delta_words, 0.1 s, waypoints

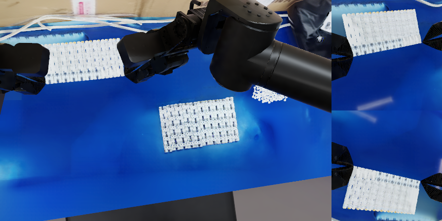R 76 838 170, -39 91 -16, -37 0 93, 0. L -113 840 143, 42 91 -2, -7 1 -100, 0. Camera 858, 18 98 10, 98 -18 0

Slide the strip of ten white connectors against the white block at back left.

R right 5 down 2 away 1 tipaway 0 L left 5 down 1 near 1 tipleft 1
